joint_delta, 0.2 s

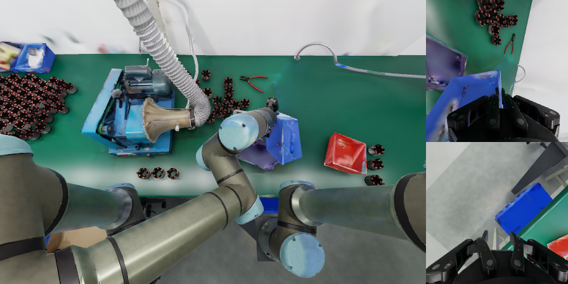R joints -12 -86 121 -126 -90 -55, 41 -721 111, 1 0 -100, 72 70 1, 58. L joints 26 -84 123 -177 -79 48, 433 -218 250, 49 -57 -66, 77 -6 63, 7. Camera 150 6 788, 32 0 -95, 0 -100 0

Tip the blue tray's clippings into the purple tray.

R500500500500500500499 L507508542402487496493
